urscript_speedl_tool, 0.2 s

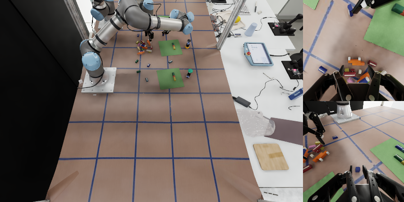R 122 983 1266, -60 70 38, 53 0 85, 36. L -27 978 1169, -1 100 1, 49 1 -87, 75. Camera 1033, 0 88 47, 100 0 0

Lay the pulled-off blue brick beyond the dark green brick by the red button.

speedl(in_tool([0.003, 0.000, -0.002, 0.00, 0.00, 0.00]), a=5) # right
rq_move(149) # right
speedl(in_tool([0.000, -0.001, 0.003, 0.00, 0.00, 0.00]), a=5) # left
rq_move(37) # left
